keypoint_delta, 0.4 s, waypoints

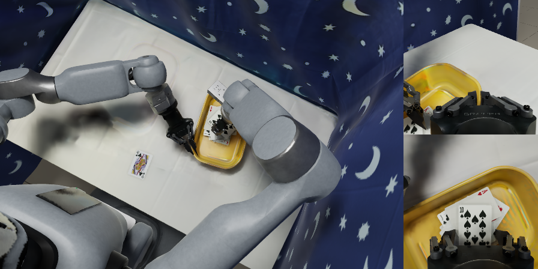R 74 1118 262, -9 100 3, 68 4 73, 68. L -17 1092 159, 46 57 -69, -88 16 -45, 7. Camera 1152, 0 98 20, 100 0 0

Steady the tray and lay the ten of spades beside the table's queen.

R500500500507501507494500493 L500500500506499503494501497
